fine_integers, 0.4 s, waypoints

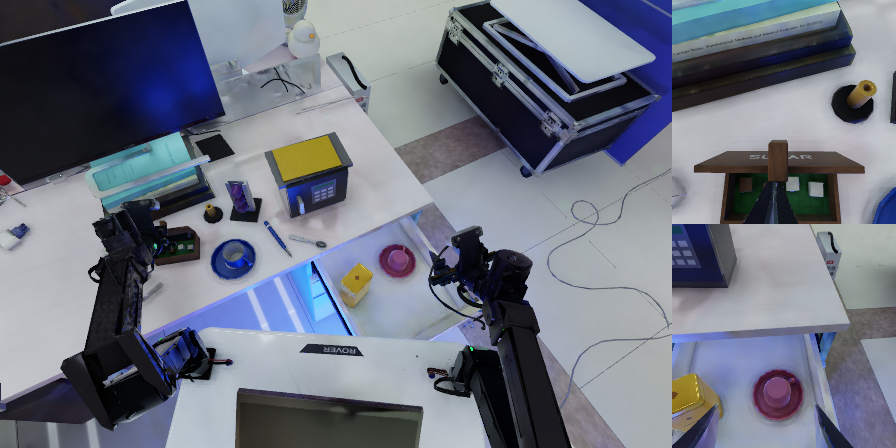R 261 -247 141, 78 39 -50, 44 -90 -1, 55. L 276 432 110, 68 17 -71, 24 -97 0, 0. Camera -105 -2 873, 50 1 -87, 6 -100 2
26143,-24651,14143,-24701,-5727,-14253,5495,27555,43165,10995,-28031,-3467,-11470,0

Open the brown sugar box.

26152,-24659,14145,-24756,-5698,-14233,5482,31102,44173,11195,-27960,-3502,-11544,0
